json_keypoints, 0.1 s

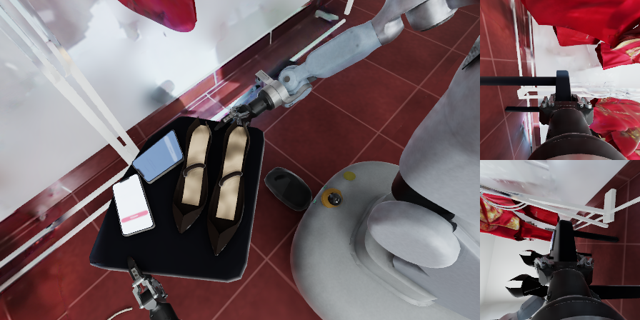R 508 88 400, 27 95 -16, 9 -19 -98, 89. L 435 485 396, 97 -25 1, -1 0 100, 50. Camera 164 375 1040, 33 -35 -88, -78 -62 -4
{"right": {"points": [475.9, -26.0, 419.0, 503.6, 98.2, 453.6, 513.2, 77.9, 347.0]}, "left": {"points": [318.7, 515.0, 395.0, 434.6, 485.1, 431.5, 435.4, 485.3, 361.1]}}

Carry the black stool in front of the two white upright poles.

{"right": {"points": [475.8, -25.5, 418.7, 502.7, 100.2, 460.0, 513.4, 76.8, 339.1]}, "left": {"points": [313.5, 521.3, 390.2, 430.4, 493.0, 406.9, 429.9, 493.4, 369.6]}}
